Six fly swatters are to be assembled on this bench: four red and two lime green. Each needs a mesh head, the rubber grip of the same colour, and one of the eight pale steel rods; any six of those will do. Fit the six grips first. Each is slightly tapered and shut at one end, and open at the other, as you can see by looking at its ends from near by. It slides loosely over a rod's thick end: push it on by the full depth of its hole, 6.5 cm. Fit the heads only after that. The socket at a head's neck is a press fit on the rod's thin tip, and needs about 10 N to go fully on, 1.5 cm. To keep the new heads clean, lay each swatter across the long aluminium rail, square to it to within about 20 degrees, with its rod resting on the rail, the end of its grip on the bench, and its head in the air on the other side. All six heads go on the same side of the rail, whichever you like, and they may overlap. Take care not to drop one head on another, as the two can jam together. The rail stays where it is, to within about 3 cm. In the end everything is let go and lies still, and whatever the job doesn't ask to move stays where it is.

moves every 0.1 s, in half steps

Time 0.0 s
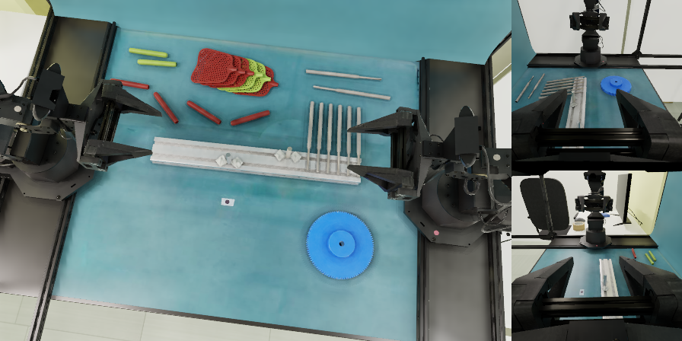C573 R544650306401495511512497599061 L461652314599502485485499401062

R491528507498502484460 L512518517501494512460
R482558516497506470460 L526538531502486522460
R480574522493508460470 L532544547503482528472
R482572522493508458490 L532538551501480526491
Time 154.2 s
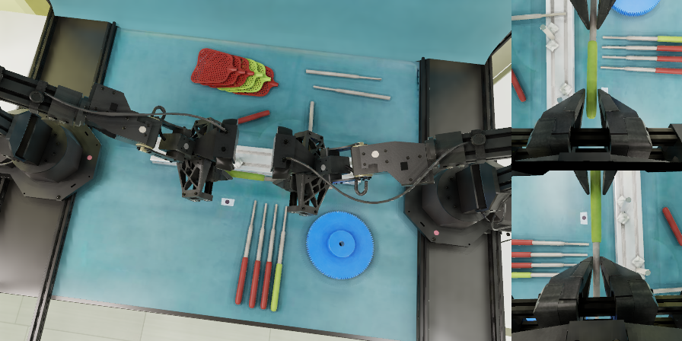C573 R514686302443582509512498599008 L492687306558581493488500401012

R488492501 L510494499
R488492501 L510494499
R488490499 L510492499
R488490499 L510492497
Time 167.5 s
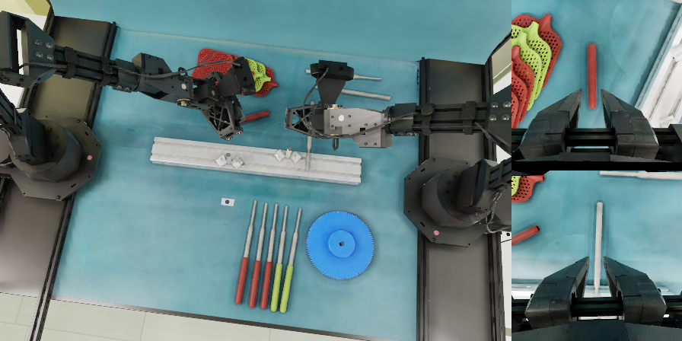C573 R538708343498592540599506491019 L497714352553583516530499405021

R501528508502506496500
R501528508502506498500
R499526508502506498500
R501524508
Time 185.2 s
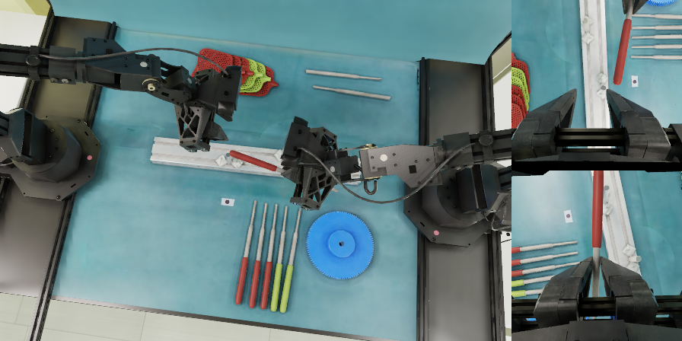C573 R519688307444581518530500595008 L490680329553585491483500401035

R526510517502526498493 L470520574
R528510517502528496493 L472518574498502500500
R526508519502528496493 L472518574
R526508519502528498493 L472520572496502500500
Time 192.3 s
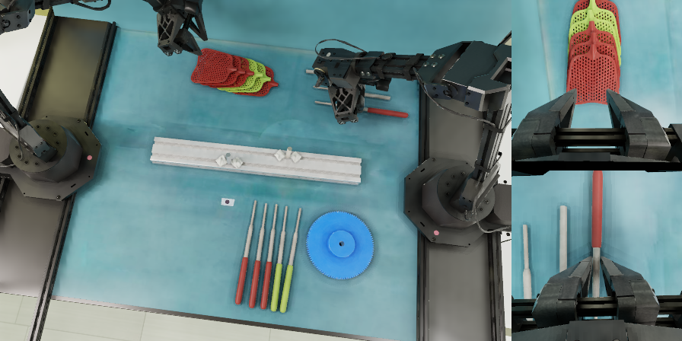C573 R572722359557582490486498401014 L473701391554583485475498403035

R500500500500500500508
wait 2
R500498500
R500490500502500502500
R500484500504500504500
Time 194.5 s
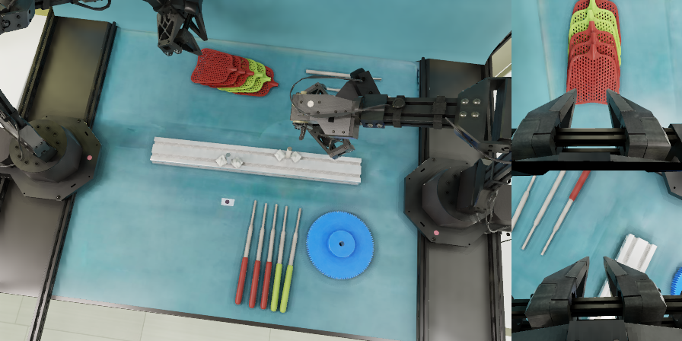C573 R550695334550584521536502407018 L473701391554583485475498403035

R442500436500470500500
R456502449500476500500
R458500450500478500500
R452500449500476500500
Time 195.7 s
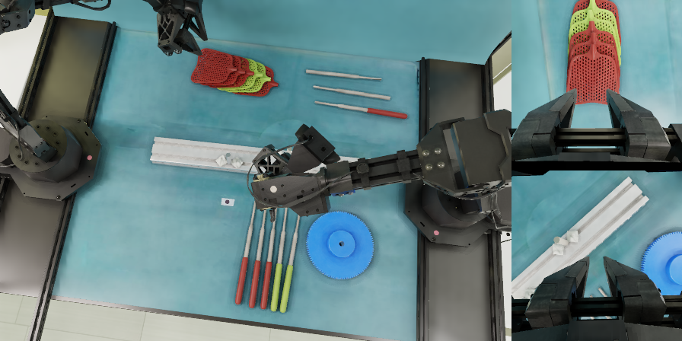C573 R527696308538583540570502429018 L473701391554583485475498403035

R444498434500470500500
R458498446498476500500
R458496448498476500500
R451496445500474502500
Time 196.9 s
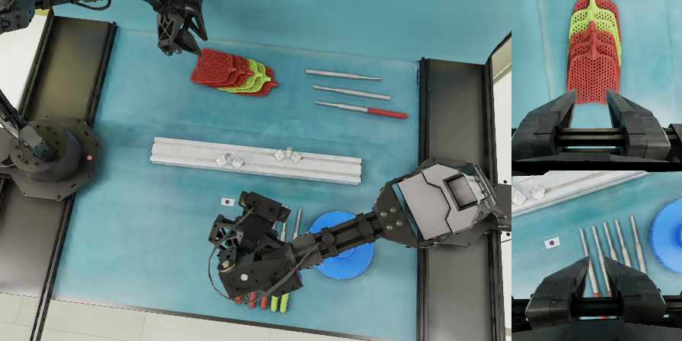C573 R505700282520583552593501464018 L473701391554583485475498403035

R458542452498470502500
R469528459500476502500
R481528472500482502500
R488530485498486504500
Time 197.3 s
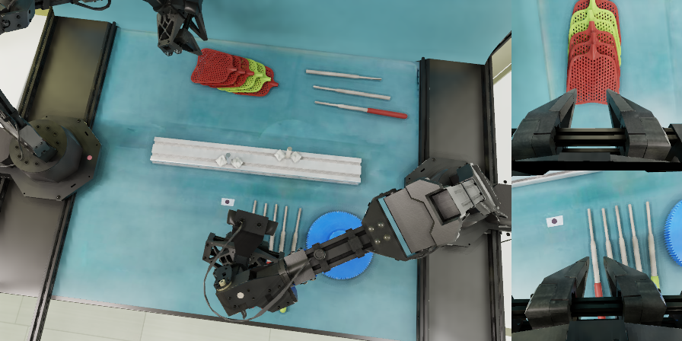C573 R500707277514583554597501474018 L473701391554583485475498403035

R491530491498486504500
R497530492500488500500
R499524492500490500500
R499520492500490500500
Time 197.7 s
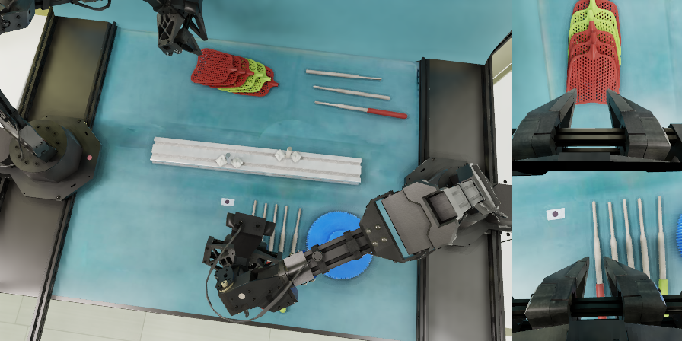C573 R499713277510583554598502478018 L473701391554583485475498403035

R499516492500490500500
R501514492500490500500
R501516492500492500500
R501516494500492500500
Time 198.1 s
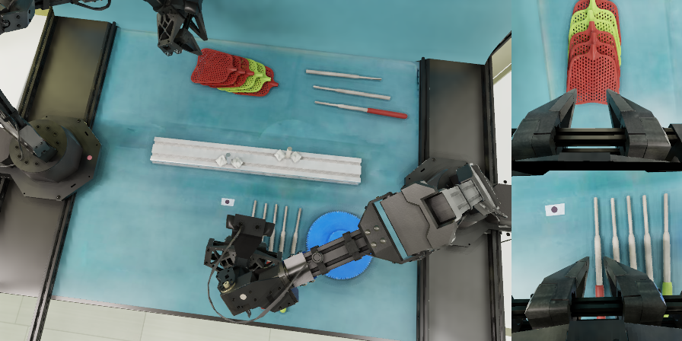C573 R499716277509584554598502481018 L473701391554583485475498403035

R501508492500492500500
R499502494500494500500
R501500494
R501498494
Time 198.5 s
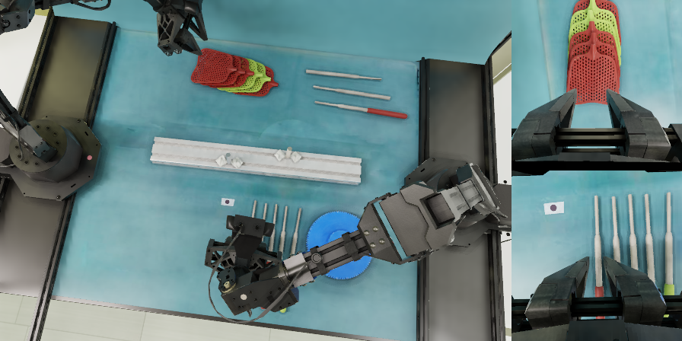C573 R499717277508583554598502482018 L473701391554583485475498403035

R501498494
R501498494
R501496494
R499496494
R500496498
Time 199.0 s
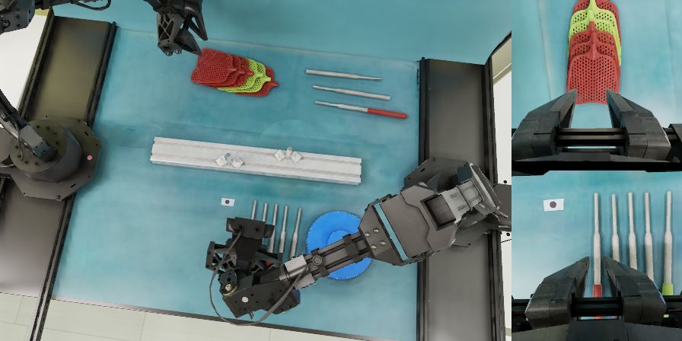C573 R500717276508583555599501484018 L473701391554583485475498403035

R500496500
R498494500
R498494498
R498494498
R498496500
hold
R498496500
R498496500
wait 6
R500504498 L519508494499502494484
R500510498502502498500 L539518490499502488484
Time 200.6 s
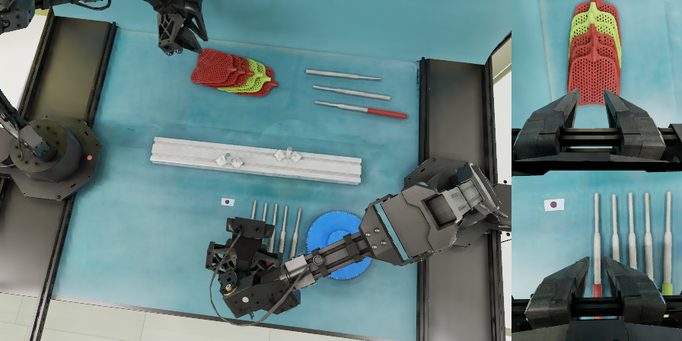C573 R499717276508583555599502484018 L475701391557581485475500403025

R498512496502504498500 L555526484496502484492
R497516494 L558534477494502487500
R500526496 L558532477496502486500
R502530496502504496500 L558534479496500484500
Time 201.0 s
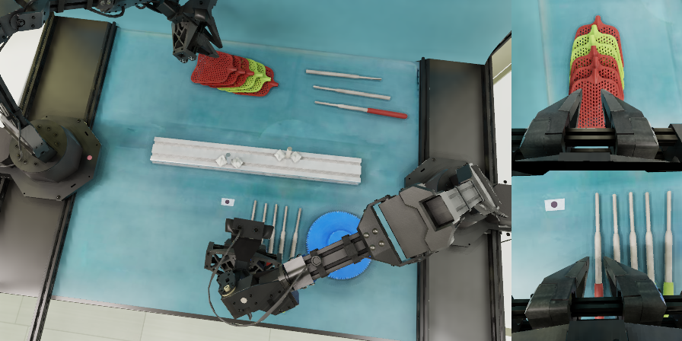C573 R499717276508583555599501483018 L484704388564575484474502403020

R502532496 L556536481496500484500
R502530496502502496500 L548536482494500487500
R500524496 L532528484495500493500
R500524496 L519532490496500496500
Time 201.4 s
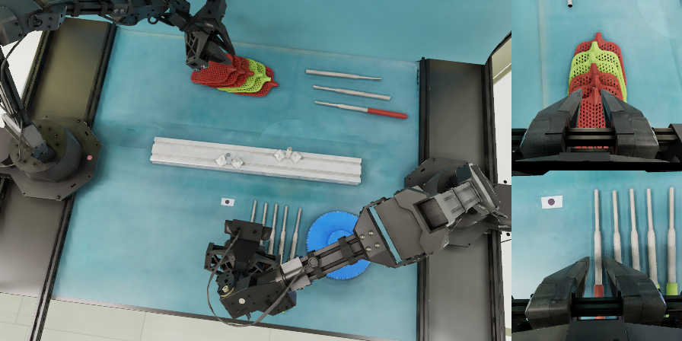C573 R499719275509583555598500483018 L491708387570569484475503403020

R502526498502502496500 L511536493
R502526498 L509536493494502501500
R502522498 L505534491494502503500
R502518498 L505528491
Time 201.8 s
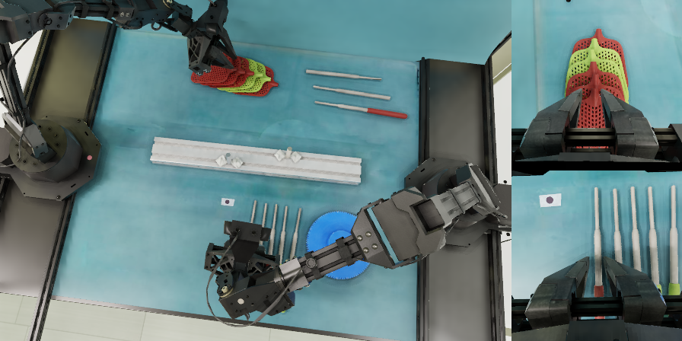C573 R499721275510583555598500483018 L492713386570569483475501403020

R502516498 L505524493496502502500
R502516498 L505524493
R502516498 L506522495
R502512498 L506522495496502502500
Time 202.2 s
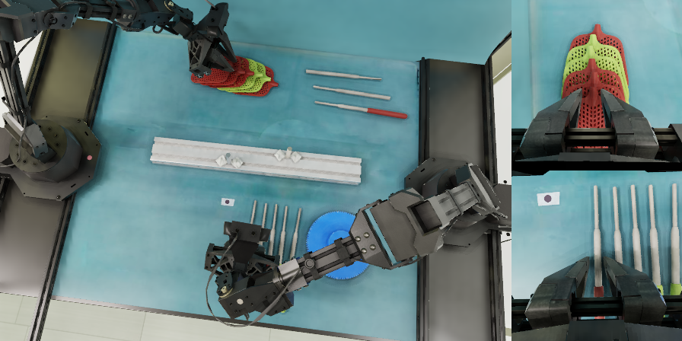C573 R499722275511582556598499482018 L491716386569570482475499403020

R500506498 L506516495
L506510495
L506506497
L506506497
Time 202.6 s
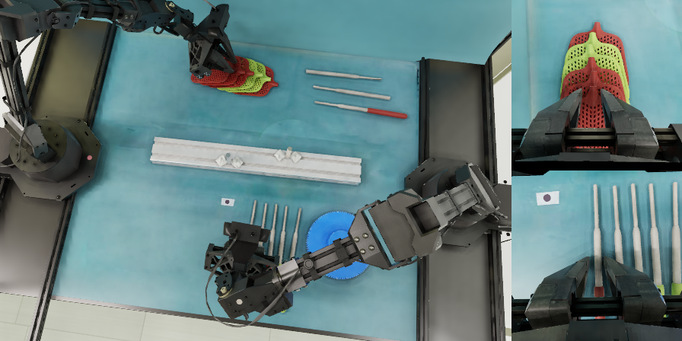C573 R499723275511582556598499482018 L491717386569570481475498403020

L506506497
L504504496
L504502496
hold
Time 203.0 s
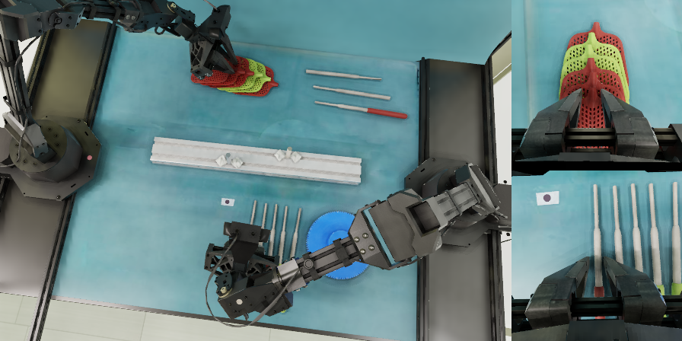C573 R499723275511582556598499482018 L492717386569570480475498403020

hold
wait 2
R502502500500500500482 L500500500500500500480
R500500500500500500482 L500500500500500500480
R502500500500500498493 L500500500500500500492
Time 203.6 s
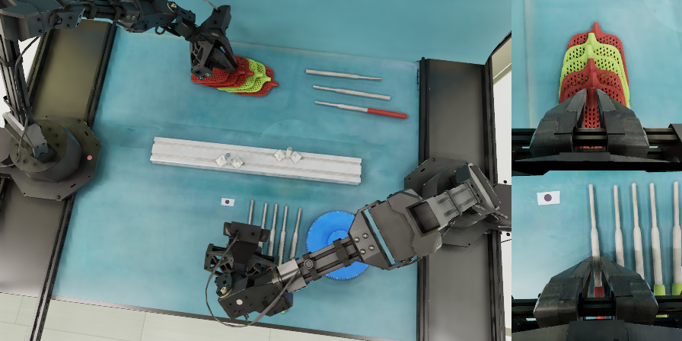C573 R499723275511582556598499482008 L492717386569570480474498403008

R502502500500500498493 L500500500500500500493
R502502500500500498493 L500500500500500500493
R501460488 L500464498
R497420474500496500493 L498426500
R493406473500480500493 L501394492504496500493
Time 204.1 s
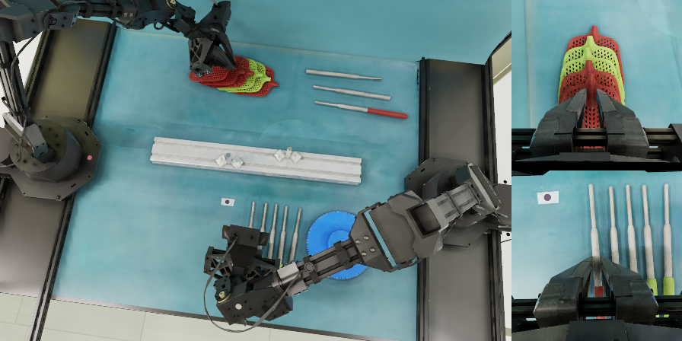C573 R500718273513582556599496484008 L492712385568571479476495403008

R489404475498466504493 L502384482508492501493
R488404485499460508493 L499398456508490503493
R495410493501458506493 L496416434507490505493
R504420502501460506493 L491448419507490505493
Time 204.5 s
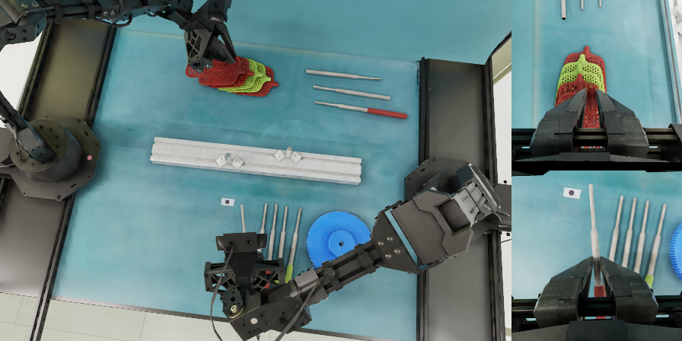C573 R499706269499582557600496508008 L492696377567573485483496402008

R507426509501464506493 L490468417507490505493
R507438511501472506493 L490482433505492506493
R514446519500472504493 L489486437505492506493
R519448526500468504493 L486488431505490506493
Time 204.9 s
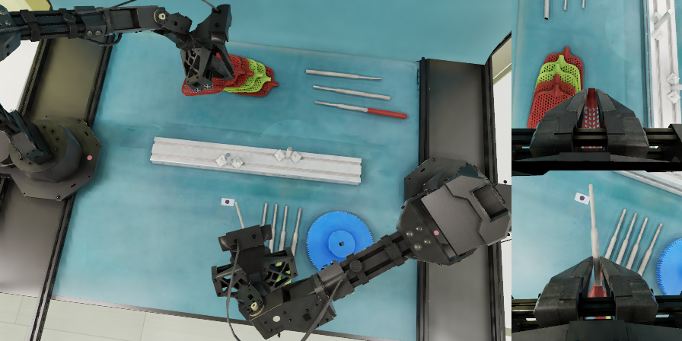C573 R501698270488583555596496526008 L491692364564576490489496401008

R519454526500472504493 L489490439504490504493
R522458530501472506493 L490490433504492504493
R526466535500468504493 L488492431505490506493
R522468536500472504493 L489490441504492504493
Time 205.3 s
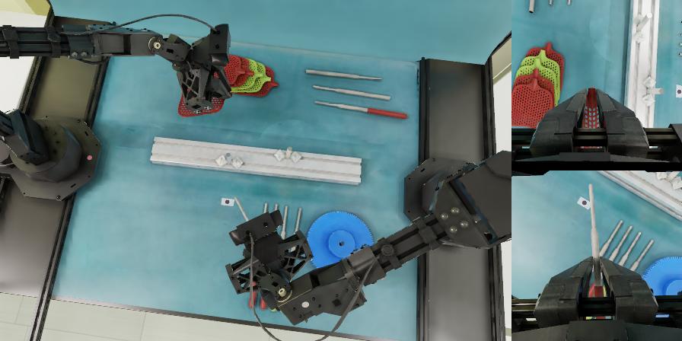C573 R505694273478583551590497544008 L490690351562578494496496400008

R522472538500472504493 L491492435504494504493
R525474543500470504493 L490492433505492506493
R523478542502474504493 L491492441506494503493
R523478544502474504493 L491492437506496503493
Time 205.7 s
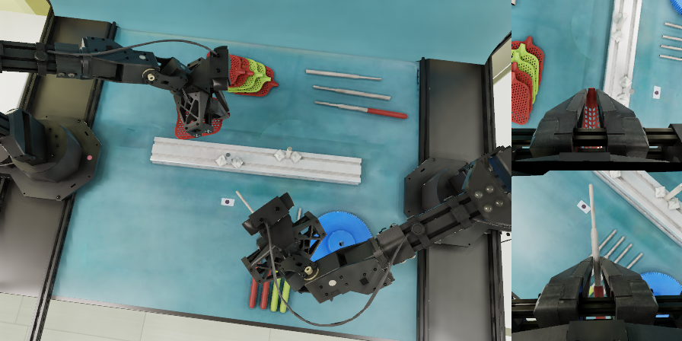C573 R510691279469583546581497559008 L489689339559580498502496400008

R527480545502470504493 L491492435507494505493
R523482542500474504493 L493492440506496503493
R523482542500474504493 L493490434506498503493
R527484541502470502493 L495488434506494503493
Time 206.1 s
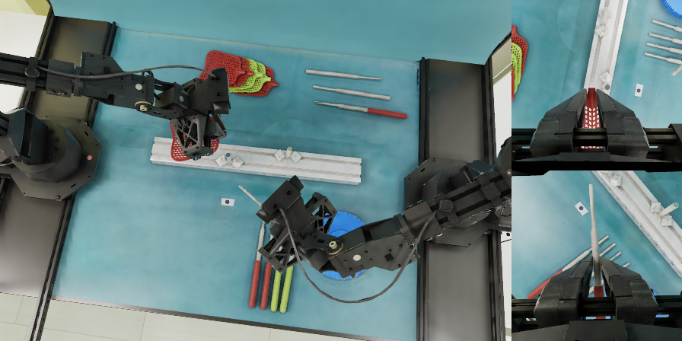C573 R514688284461583540569498572008 L487688328556583502509497400008

R525484539502474502493 L495488442506496503493
R525486539500474502493 L503482437506496501493
R524488537500474502493 L505480441504494502493
R522490536500476502493 L508482443504496502493
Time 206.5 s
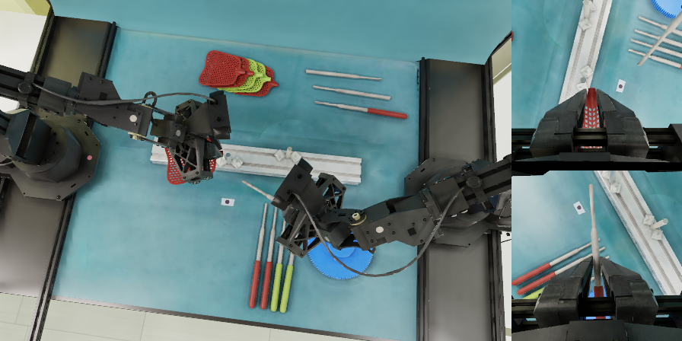C573 R519686289454583532555498583008 L486686316553585506514498401008

R515494526500484502493 L508492463
R511496527500488502493 L520494478504500500493
R509496529500488500493 L529494487504498500493
R510496531500490500493 L533496486504498500493
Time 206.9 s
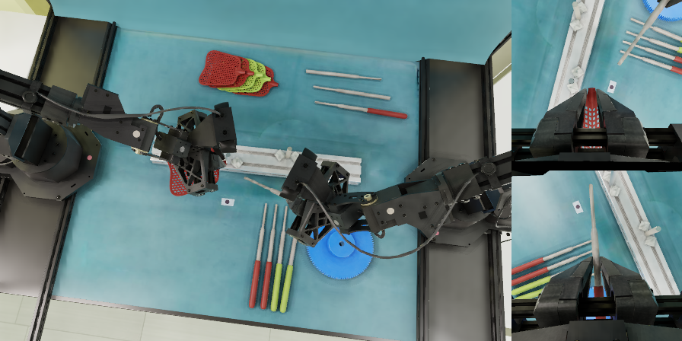C573 R521685293451583528547498588008 L488685311551585508516499401008

R507496527500492500493 L529496487
R505498524500492502493 L523498489502500500493
R504498520500492502493 L521496492
R504500520 L519496492502498500493
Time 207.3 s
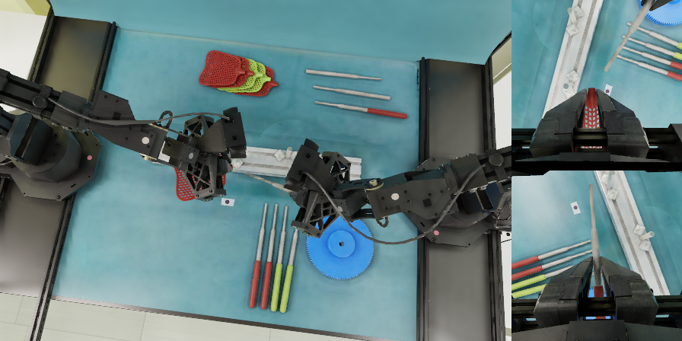C573 R522684296450583525543499590008 L491685309551586508518499402008

R502500514 L515498494
R499502510 L512498499
R499502506 L512496501
R497502506 L510498501
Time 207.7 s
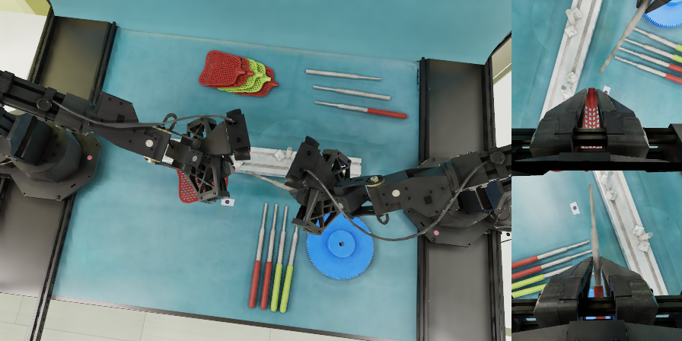C573 R522684297450583525543499590008 L492685309550586509518500402008

R497502506 L510498501
R495502507 L510498501
R495502507 L510498501
R495502507 L510498501
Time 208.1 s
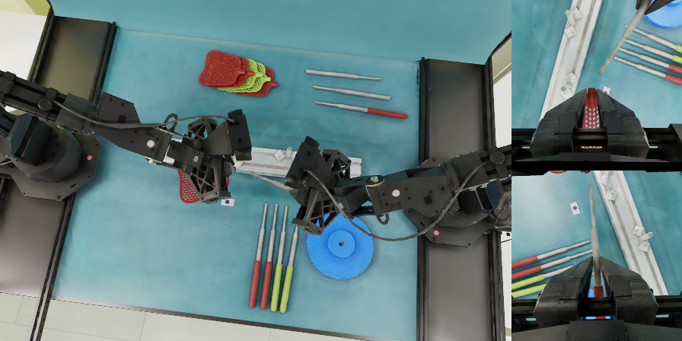C573 R522684297449583525543499590008 L493685308550586509518500402008

R495502507 L510498501
R493502507 L510498499
R493502505 L508498499
R491502505 L506498499
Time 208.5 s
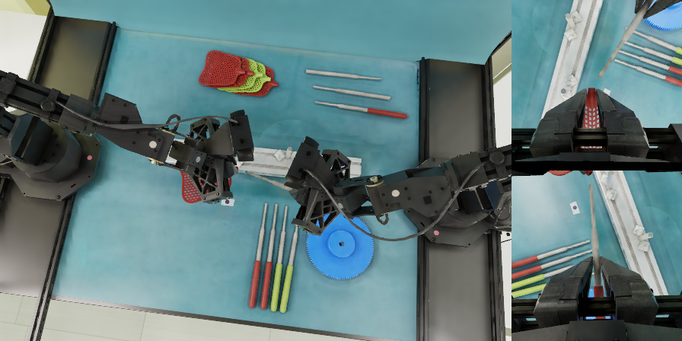C573 R522684297450583525543499590008 L494685308551586509518500402008

R491500505 L504498500
R491500505
R491498505
R491496505
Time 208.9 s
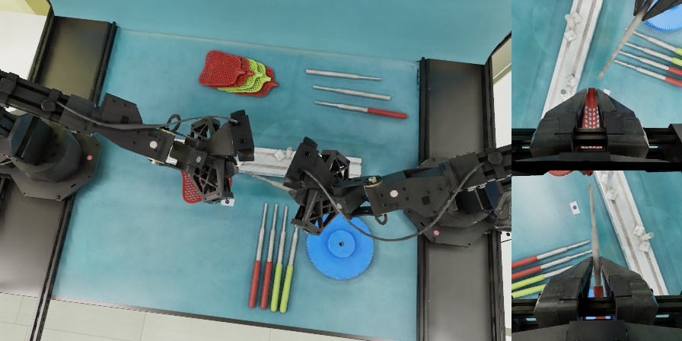C573 R521685297450583525543499590008 L494685308551586509518500402008

R493498505
R494498505
hold
hold
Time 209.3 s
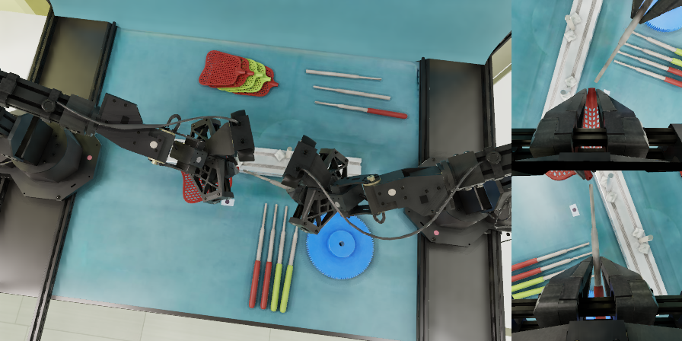C573 R521684297450583525543499590008 L494685308551586509518500402008

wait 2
R498500496492510503493
R493500493487520506493
R493500495489516505493
R496500496494508503493
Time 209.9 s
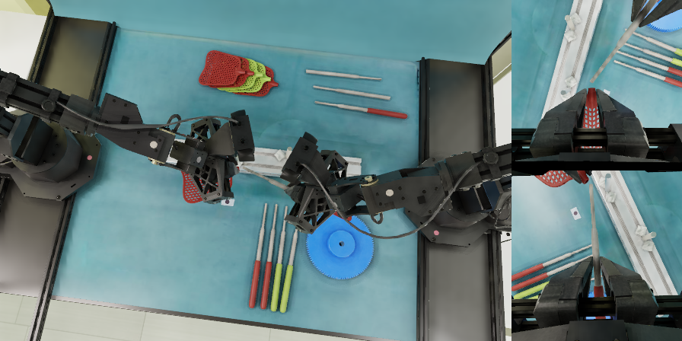C573 R520684297449583525550504587008 L494685308551586509518500402008

hold
R500500496
R500500496
R500500496
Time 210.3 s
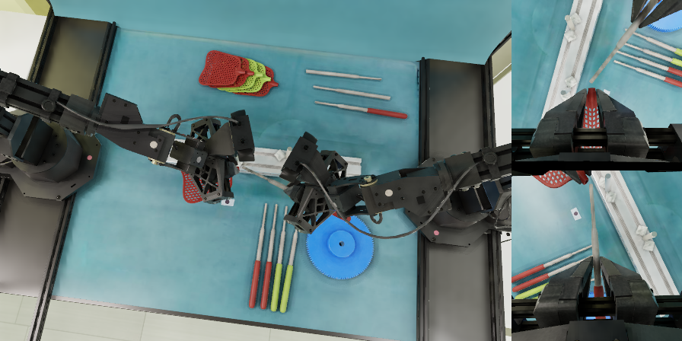C573 R520684297449583525550505586008 L494685308551586509518500402008

hold
hold
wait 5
R498500498
R494502499498502500493
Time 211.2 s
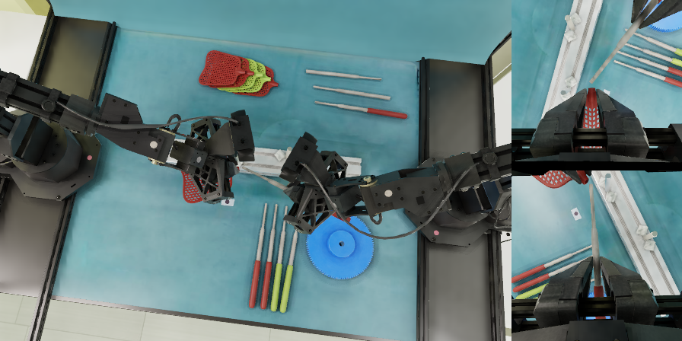C573 R519684297449583525551505586008 L494685308551586509518500402008

R494500499
R496500498
hold
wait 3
R500500500504494498493
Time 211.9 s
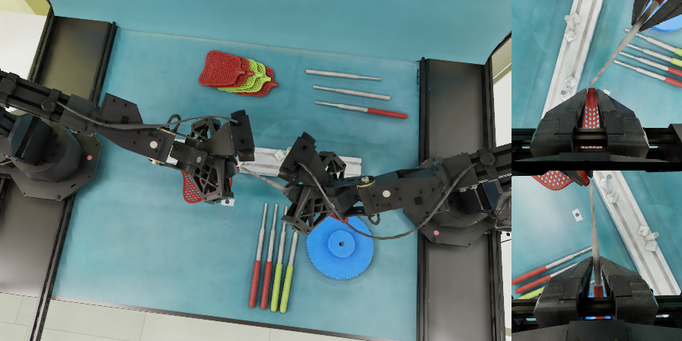C573 R519684297449583525551506586008 L494685308551586509518500402008

R500500500507488495493
R500502500509484495493
R500500500509486495493
R498498502508490497493
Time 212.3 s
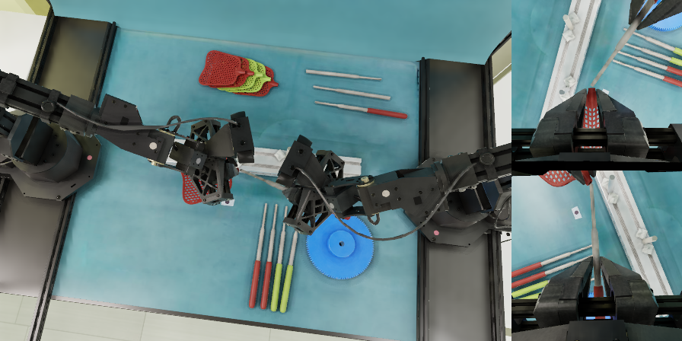C573 R519685297450583525545500589008 L494685308551586509517500402008

R498498500504494500493 L500500504
R498500502502492502493 L501500506500504498493
R499500506502488502493 L501500506500508498493
R504502514502482502493 L501502506500514498493
